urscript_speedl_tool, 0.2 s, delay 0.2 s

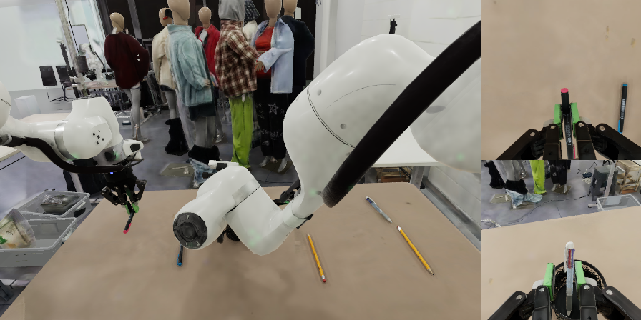R -56 452 701, 16 40 90, 98 1 -18, 22. L -358 475 704, 9 100 1, 99 -9 10, 9. Camera 579, -3 43 90, 100 7 0

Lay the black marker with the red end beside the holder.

speedl(in_tool([0.027, 0.011, -0.084, 0.13, -0.24, 0.05]), a=5) # right
rq_move(141) # right
speedl(in_tool([-0.062, 0.126, -0.062, -0.19, -0.01, 0.07]), a=5) # left
rq_move(255) # left
